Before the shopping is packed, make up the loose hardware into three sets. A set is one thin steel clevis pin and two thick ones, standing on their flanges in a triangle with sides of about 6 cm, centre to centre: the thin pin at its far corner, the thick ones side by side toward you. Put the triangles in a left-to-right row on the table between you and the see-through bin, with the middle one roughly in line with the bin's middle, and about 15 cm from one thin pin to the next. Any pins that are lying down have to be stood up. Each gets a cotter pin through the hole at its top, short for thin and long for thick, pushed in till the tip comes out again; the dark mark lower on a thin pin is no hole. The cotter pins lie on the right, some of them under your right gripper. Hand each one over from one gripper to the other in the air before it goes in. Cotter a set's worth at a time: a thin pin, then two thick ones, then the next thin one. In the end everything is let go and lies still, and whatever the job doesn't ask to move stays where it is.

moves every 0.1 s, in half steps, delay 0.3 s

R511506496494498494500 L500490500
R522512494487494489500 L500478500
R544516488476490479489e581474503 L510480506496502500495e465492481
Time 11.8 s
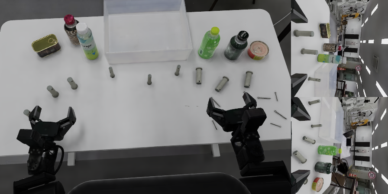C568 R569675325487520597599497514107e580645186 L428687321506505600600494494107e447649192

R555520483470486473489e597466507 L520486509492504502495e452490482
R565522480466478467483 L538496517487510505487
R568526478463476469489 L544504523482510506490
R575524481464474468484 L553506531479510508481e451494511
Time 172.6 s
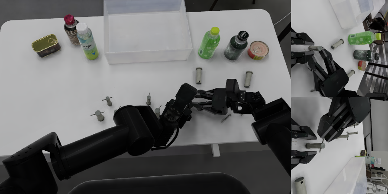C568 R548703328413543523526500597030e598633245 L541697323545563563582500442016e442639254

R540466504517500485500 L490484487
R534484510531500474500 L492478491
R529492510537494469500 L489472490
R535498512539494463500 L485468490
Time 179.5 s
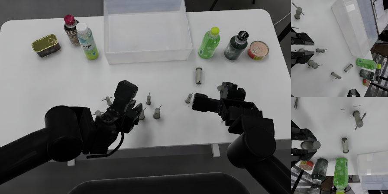C568 R575692334509569572517428567019e603639220 L497683315536571561586499449016e403627243

R453504472511534547490
R458504472511534547490
R458504472509534546490
R458506472509532546490
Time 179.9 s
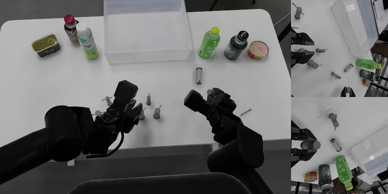C568 R564693329506565576554434552019e587647210 L497683315536571561586499449016e403627243

R457504474511532547490e437500453
R459506471509532546490e447494455
R463504473508530544490
R462504476510530548490
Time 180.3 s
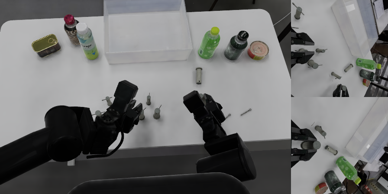C568 R556693325503561579580451534019e571650200 L497683315536571561586499449016e403627243

R468512477507526540490e498492473
R471518478504520530490
R465528477502512520490
R461536477500508516490e503496489
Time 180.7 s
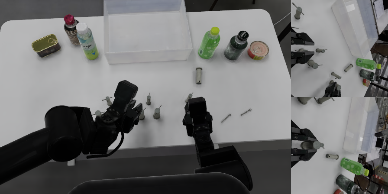C568 R546694320501555583598484509019e562648191 L497683315536571561586499449016e403627243

R474534483499504510490e517500501
R489524493
R497512499
R497508502e530502512
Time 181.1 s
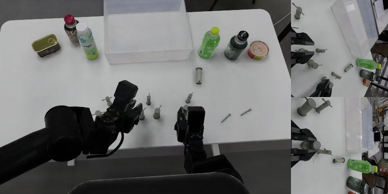C568 R540699316501554584600499500019e562648189 L497683315536571561586499449016e403627243

R498502501501500502516e530502512
R498502501502498499516
R497502499500500500514
R499504498
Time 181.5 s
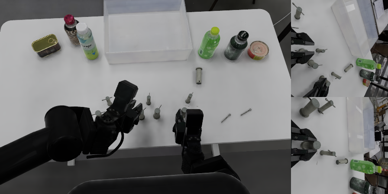C568 R539702315501554584600500499020e566648190 L497683315536571561586499449016e403627243

hold
hold
hold
hold
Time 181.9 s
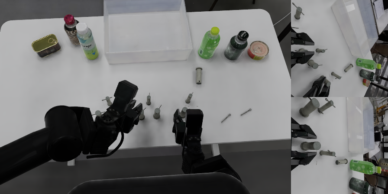C568 R539702315500553584600500500034e568648190 L497683315536571561586499449016e403627243

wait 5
R499484482
R498468466
R506460455497500502500e546484468
R514460452495502503500e559482470
R529476474482508513500
R536494490469514526500
R563494512464524526500e486516539
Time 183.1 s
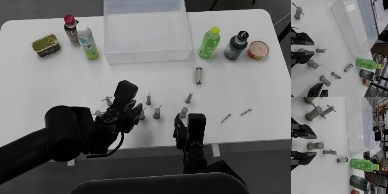C568 R540696309501555583600501498034e571646186 L497683315536571561586499449016e403627243

R573496517463528524500e481522562
R577498524461530521500
R576500522459532522500
R574500523460536519500e499514600
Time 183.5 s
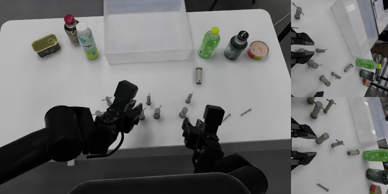C568 R545697305498572570598514488034e572647187 L497683315536571561586499449016e403627243

R581506522460538515500
R573510517459536513505
R566508517458538511505e573488575
R563508516460538507500e699452556
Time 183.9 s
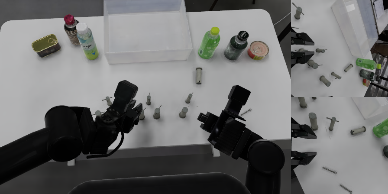C568 R560698307499591542589520458034e568651207 L497683315536571561586499449016e403627243

R567514507458530500500
R554518496463522496500e670410566
R551516495472518491500e600428559
R522508498485508495500
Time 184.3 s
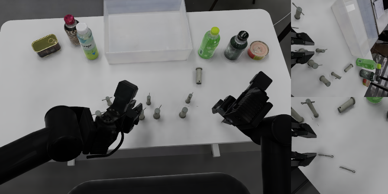C568 R571698311497599516572513432038e585646222 L497683315536571561586499449016e403627243

R505502501
hold
hold
hold
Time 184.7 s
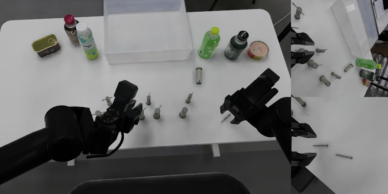C568 R579700311500600500565499424038e606635231 L497683315536571561586499449016e403627243

R500516500501500502480
R502534499502500499480
R502544496499500498484
R497544495498500501494e509490511
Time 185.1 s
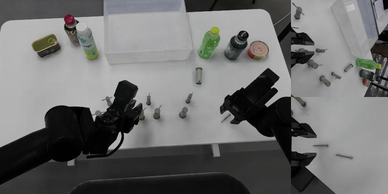C568 R579701311500600500565500424036e606635231 L497683315536571561586499449016e403627243

R500532500e515484514
R506522499
R500510500500500500483
R502504499500500500483
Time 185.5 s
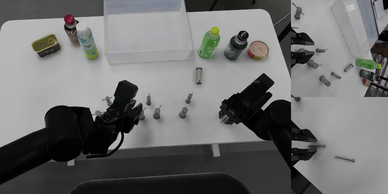C568 R578709311499600500564500423017e606634232 L497683315537571561586499449016e403627243

R499504498500500500491
hold
hold
hold
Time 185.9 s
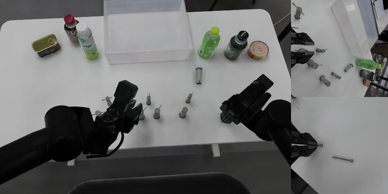C568 R579710311500600500564500424003e607633233 L497683315537571561586499449016e403627243

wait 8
R501478497 L503500498
R499454498 L507500496
R492446502503492501498 L511500496498502497500
R484454505507482503498e534470506 L513502495
R483468503510466506498e543458509 L511502496498502497500
R490478503515452505498 L515500494499502494500
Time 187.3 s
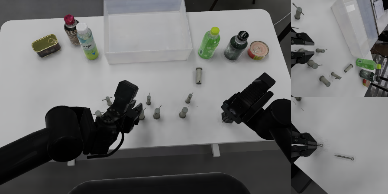C568 R578705310500600499565500424003e609632233 L498682315537571561586499449016e404628243

R487486498517446506498 L516502493498502492500
R488486500519444505498 L518502491497502495500
R484486500520444502498 L519502493497502495500
R482484501520446502498 L523502491496504493500
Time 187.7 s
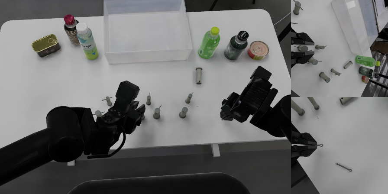C568 R575700311494600507583509444003e615626234 L500682313540570559585495448016e404628243

R479484501522444501498 L524502490497504490500
R482484501523444500498 L526502489497504490500
R478484499523446500498 L527504486495504491500
R478484499524446497498 L530502487494504490500
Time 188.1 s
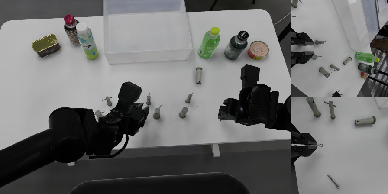C568 R571697311486597518597517483003e619620235 L504683312545569557584490446016e405629243

R476484498526446496498 L531502486493504488500
R476484498527448495498 L533504485496504489500
R476486495528448493498 L535504484496506489500
R473486493528448493498 L535504484493506488500
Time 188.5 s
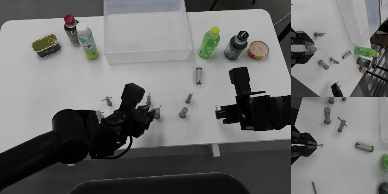C568 R567695311478593528596515525003e623616234 L509683309551568553581482444016e406630243

R472488491528448493498 L534502487493506488500
R474488492530450492498 L536502486493506488500
R474488492531450489498 L534502487494506490500
R474488492531452489498 L533502485494504490500
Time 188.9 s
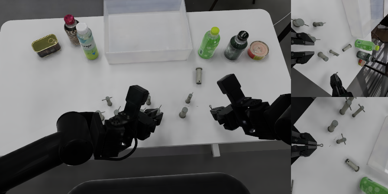C568 R563693312471589537582503557003e626612232 L515683307558566548577475442016e408632243

R474490492531454489498 L533502485494504490500e518514494
R478492490531456489498 L533502485493506488500
R478492490532456488498 L528502488494506490500
R480490493534458487498 L523504491494504494500
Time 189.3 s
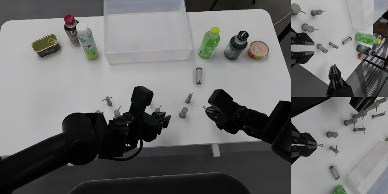C568 R558689312462580546553478582003e629607230 L522683304565563543572466440016e411633243

R480492493536460486498 L523502491496504493500
R481492495535462484498 L524500490496504493500
R481492495536462483498 L521502492496502493500
R482490497538462482498 L521500492496504493500
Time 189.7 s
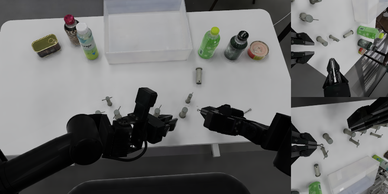C568 R553687311454572552523452585003e631604228 L527683301571560538567458439016e414635242

R485492498538466482498 L518502491495504496500
R483492499539466484498e498510492 L516500493495502496500
R483492499536468483498e496512493 L513500495
R483492499535474484498 L510502497498502497500
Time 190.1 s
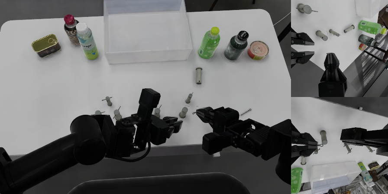C568 R549685310448564557496432573003e631604227 L531684300574558535564454438016e415636243

R484490500532478488498 L510502494
R486496497524482490498 L510502497499502498500
R493498500513490495498 L508500498
R497498502
